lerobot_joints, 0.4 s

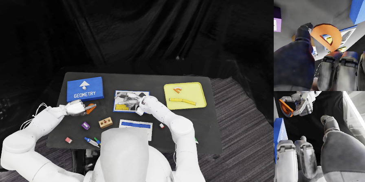R joints 66 -12 -12 43 -17 27 25, 481 92 144, -40 90 16, -72 -42 56, 62, tips -53 -62 202, -51 -134 201, -22 -77 99, -3 -78 93, 16 -85 82. L joints 100 -61 -53 73 -108 -59 34, 454 298 94, 39 -37 -85, 47 -71 52, 80, tips -59 50 200, -63 145 198, -28 75 100, -8 77 94, 9 86 86. Camera 78 -28 1154, 43 -1 -90, -1 -100 0
{"right_j1.pos": 66.4, "right_j2.pos": -12.5, "right_j3.pos": -12.2, "right_j4.pos": 43.4, "right_j5.pos": -17.1, "right_j6.pos": 26.6, "right_j7.pos": 25.4, "right_grip.pos": 64, "right_thumb_x.pos": -53.0, "right_thumb_y.pos": -61.6, "right_thumb_z.pos": 201.5, "right_index_x.pos": -51.4, "right_index_y.pos": -134.2, "right_index_z.pos": 200.7, "right_middle_x.pos": -22.3, "right_middle_y.pos": -77.1, "right_middle_z.pos": 98.7, "right_ring_x.pos": -2.7, "right_ring_y.pos": -78.1, "right_ring_z.pos": 93.0, "right_little_x.pos": 15.9, "right_little_y.pos": -85.0, "right_little_z.pos": 82.5, "left_j1.pos": 99.7, "left_j2.pos": -60.9, "left_j3.pos": -52.6, "left_j4.pos": 73.2, "left_j5.pos": -108.2, "left_j6.pos": -58.8, "left_j7.pos": 34.1, "left_grip.pos": 83, "left_thumb_x.pos": -59.4, "left_thumb_y.pos": 49.9, "left_thumb_z.pos": 200.1, "left_index_x.pos": -62.6, "left_index_y.pos": 144.5, "left_index_z.pos": 198.0, "left_middle_x.pos": -27.6, "left_middle_y.pos": 74.9, "left_middle_z.pos": 99.9, "left_ring_x.pos": -7.9, "left_ring_y.pos": 76.9, "left_ring_z.pos": 94.0, "left_little_x.pos": 9.4, "left_little_y.pos": 85.9, "left_little_z.pos": 86.2}

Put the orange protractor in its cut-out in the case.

{"right_j1.pos": 66.1, "right_j2.pos": -12.6, "right_j3.pos": -11.8, "right_j4.pos": 43.4, "right_j5.pos": -17.3, "right_j6.pos": 26.6, "right_j7.pos": 25.2, "right_grip.pos": 68, "right_thumb_x.pos": -52.7, "right_thumb_y.pos": -62.3, "right_thumb_z.pos": 201.5, "right_index_x.pos": -51.4, "right_index_y.pos": -134.2, "right_index_z.pos": 200.7, "right_middle_x.pos": -22.3, "right_middle_y.pos": -77.2, "right_middle_z.pos": 98.6, "right_ring_x.pos": -2.7, "right_ring_y.pos": -78.1, "right_ring_z.pos": 93.0, "right_little_x.pos": 15.9, "right_little_y.pos": -85.0, "right_little_z.pos": 82.5, "left_j1.pos": 95.0, "left_j2.pos": -62.6, "left_j3.pos": -46.7, "left_j4.pos": 75.3, "left_j5.pos": -106.8, "left_j6.pos": -58.9, "left_j7.pos": 32.8, "left_grip.pos": 76, "left_thumb_x.pos": -59.5, "left_thumb_y.pos": 49.7, "left_thumb_z.pos": 200.1, "left_index_x.pos": -62.6, "left_index_y.pos": 144.5, "left_index_z.pos": 198.0, "left_middle_x.pos": -27.6, "left_middle_y.pos": 74.9, "left_middle_z.pos": 99.9, "left_ring_x.pos": -7.8, "left_ring_y.pos": 76.8, "left_ring_z.pos": 94.2, "left_little_x.pos": 9.4, "left_little_y.pos": 86.0, "left_little_z.pos": 86.1}
